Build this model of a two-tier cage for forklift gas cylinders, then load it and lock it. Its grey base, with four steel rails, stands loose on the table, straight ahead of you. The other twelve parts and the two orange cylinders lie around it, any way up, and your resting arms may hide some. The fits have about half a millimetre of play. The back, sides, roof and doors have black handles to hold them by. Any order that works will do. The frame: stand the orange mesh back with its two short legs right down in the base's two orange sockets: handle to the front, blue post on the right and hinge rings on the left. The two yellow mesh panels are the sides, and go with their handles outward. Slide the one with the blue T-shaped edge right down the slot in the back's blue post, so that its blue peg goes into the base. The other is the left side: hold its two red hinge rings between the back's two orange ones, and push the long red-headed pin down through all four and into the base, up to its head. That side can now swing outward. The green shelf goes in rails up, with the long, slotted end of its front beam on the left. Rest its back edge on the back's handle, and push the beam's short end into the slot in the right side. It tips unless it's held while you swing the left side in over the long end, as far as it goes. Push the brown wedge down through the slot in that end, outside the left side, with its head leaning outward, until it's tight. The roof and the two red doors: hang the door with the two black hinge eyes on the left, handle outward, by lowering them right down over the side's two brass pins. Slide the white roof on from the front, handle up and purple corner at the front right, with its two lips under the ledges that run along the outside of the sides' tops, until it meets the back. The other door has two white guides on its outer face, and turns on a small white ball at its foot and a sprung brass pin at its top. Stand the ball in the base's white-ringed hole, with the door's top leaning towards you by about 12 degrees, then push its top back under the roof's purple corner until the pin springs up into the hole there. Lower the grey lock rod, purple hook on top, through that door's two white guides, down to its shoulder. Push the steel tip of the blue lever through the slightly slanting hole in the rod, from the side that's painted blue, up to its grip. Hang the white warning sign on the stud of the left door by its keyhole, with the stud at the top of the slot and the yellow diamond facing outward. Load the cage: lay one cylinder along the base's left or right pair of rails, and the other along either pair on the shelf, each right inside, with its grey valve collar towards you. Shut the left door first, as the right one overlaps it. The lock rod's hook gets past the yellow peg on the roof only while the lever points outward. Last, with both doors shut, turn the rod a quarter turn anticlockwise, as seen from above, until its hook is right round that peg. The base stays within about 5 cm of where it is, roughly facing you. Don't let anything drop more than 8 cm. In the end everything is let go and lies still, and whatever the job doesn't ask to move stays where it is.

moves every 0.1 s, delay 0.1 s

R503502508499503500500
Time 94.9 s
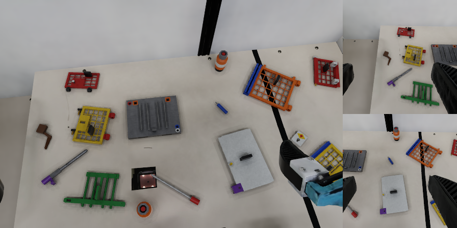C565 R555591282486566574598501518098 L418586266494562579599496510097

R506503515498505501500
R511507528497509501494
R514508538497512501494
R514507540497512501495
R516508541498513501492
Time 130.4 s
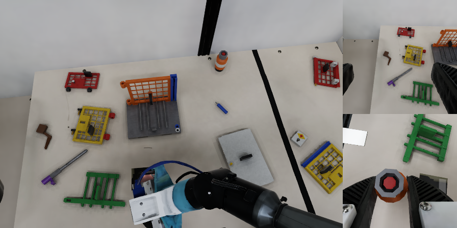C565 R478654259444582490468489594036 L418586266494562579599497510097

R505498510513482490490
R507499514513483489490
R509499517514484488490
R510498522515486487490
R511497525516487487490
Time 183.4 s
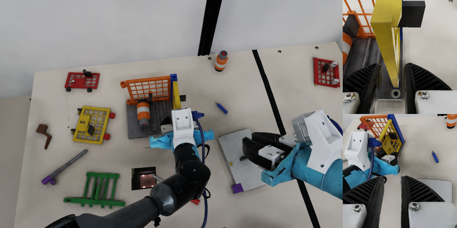C565 R537620292444560557582532548021 L500659322489559580599501513027

L500491502
L500491501
L500492501
L500493501
L499496501
hold
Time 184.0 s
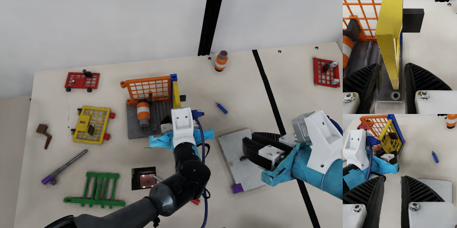C565 R537620292444560557582532548021 L500657323490558580599500513027

hold
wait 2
L502496494
L503493488500501500500
L502485479
L502482469498500501500
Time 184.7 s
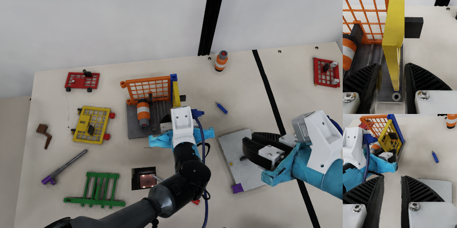C565 R537620292444560557582532548021 L500654322490557581599500513027

R496499503500497499500 L493480466496499502500
R493498507500495498500 L484479467495498504500
R492497508501494498500 L480483474495497504500
R489497515502493496511 L475485477493496505495
R484496520502490495511 L471486477491496506495
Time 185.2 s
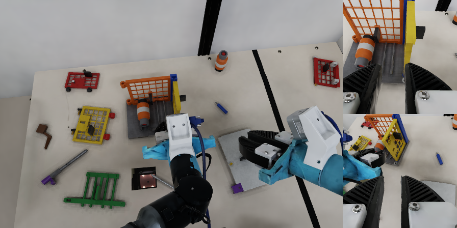C565 R535619293441561553579532552022 L496642311487559580599501516026

R481495524503489494508 L467486476490496506500
R486496519502492496500 L475491481492498505500
R481499520503491495511 L472497484490498505500
R473500522503488495511 L467502485488498506500
R467500525504486494507 L461503484486498506500
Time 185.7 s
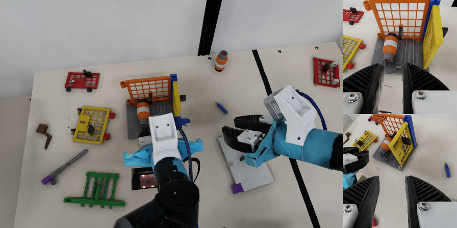C565 R526619300437564544572528563036 L486635304480565573598507520022

R464502524504487494511 L457508486484498506500
R462503522505487494511 L456513488483498505500
R461504520505488495507 L456516489482499504500
R473503515504492496500 L470514491486500503500
R472504513504492496509 L472514489487501501500
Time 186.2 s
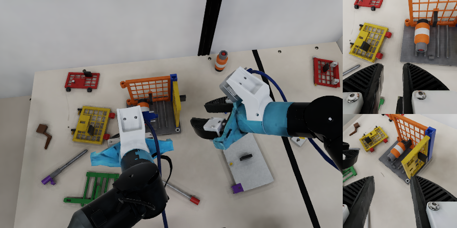C565 R511621307433567533560522577047 L468636300473577558596517522022

R467505511505491496509 L470514486486501500500
R461506512505489496506 L467515484483501499500
R471504509505492497500 L477513489487501498500
R470505507505493497509 L479512486487502497500
R465506506505492497509 L477512483487503495500
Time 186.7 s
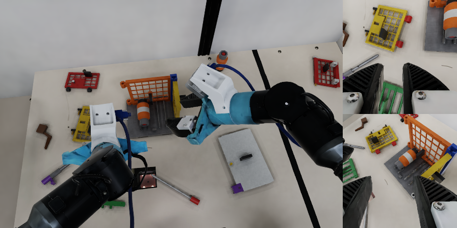C565 R498625310432568526550517585055 L455639296473586543596520520022

R459507506505490497506 L474513480485504494500
R470505505504493498500 L482511485489503495500
R470506502505493498508 L486510484490504494500
R465507500505492498508 L487509482490504492500
R459508500506491498505 L484509479489505490500
